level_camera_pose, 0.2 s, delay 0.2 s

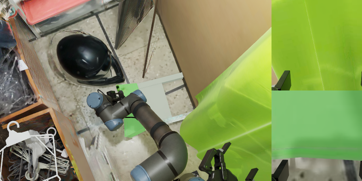R -88 1781 316, 32 94 8, 24 0 -97, 88. L 268 866 27, 61 33 72, 72 15 -67, 88. Camera 1808, 0 98 22, 100 0 0
R478945329532594508524500403088 L567717257561533572572515433088

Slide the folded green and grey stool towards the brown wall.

R477945325534594508525499403088
